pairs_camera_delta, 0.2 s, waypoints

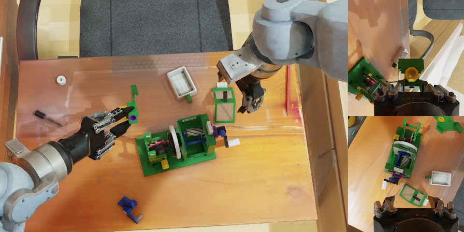R 115 -42 1005, -17 29 94, -50 -85 18, 72. L -90 -1 999, 66 -43 61, 3 -80 -60, 30. Camera 1099, 0 -31 -95

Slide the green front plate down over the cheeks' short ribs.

R: rotation rx=+0.0 ry=+0.0 rz=-0.1 grip=-1 | L: position x=-2 y=+0 z=+3 rotation rx=-0.6 ry=-0.1 rz=-0.5 grip=-11
